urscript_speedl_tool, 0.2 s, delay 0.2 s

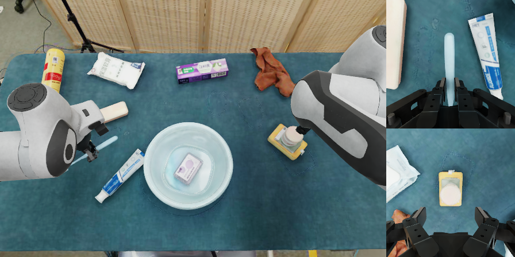R 318 655 283, 0 100 0, -68 0 -73, 75. L -303 745 226, 0 100 -1, 58 0 -81, 13. Camera 852, 0 93 37, 100 0 0

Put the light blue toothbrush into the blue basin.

speedl(in_tool([0.000, 0.000, 0.000, 0.00, 0.00, 0.00]), a=5) # right
rq_move(30) # right
speedl(in_tool([0.092, 0.073, -0.069, -0.02, 0.00, -0.14]), a=5) # left
rq_move(255) # left
